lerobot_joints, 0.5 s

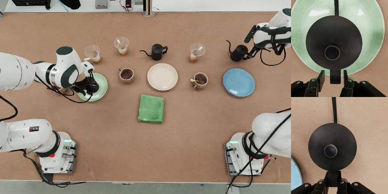R joints -32 24 19 -122 -13 144 -57, 558 -649 66, 0 0 -100, 81 -58 0, 18. L joints 9 -8 -38 -161 -15 144 -16, 286 373 68, -19 0 -98, 2 -100 0, 40. Camera -92 12 1041, 35 1 -94, 1 -100 -1
{"right_j1.pos": -31.5, "right_j2.pos": 24.0, "right_j3.pos": 19.1, "right_j4.pos": -121.8, "right_j5.pos": -12.9, "right_j6.pos": 143.6, "right_j7.pos": -57.5, "right_grip.pos": 21, "left_j1.pos": 9.4, "left_j2.pos": -7.6, "left_j3.pos": -37.9, "left_j4.pos": -160.6, "left_j5.pos": -14.8, "left_j6.pos": 143.9, "left_j7.pos": -15.8, "left_grip.pos": 45}

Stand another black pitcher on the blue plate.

{"right_j1.pos": -31.5, "right_j2.pos": 24.0, "right_j3.pos": 19.1, "right_j4.pos": -121.8, "right_j5.pos": -12.9, "right_j6.pos": 143.6, "right_j7.pos": -57.5, "right_grip.pos": 0, "left_j1.pos": 9.4, "left_j2.pos": -7.5, "left_j3.pos": -37.8, "left_j4.pos": -159.8, "left_j5.pos": -14.7, "left_j6.pos": 143.8, "left_j7.pos": -15.6, "left_grip.pos": 45}
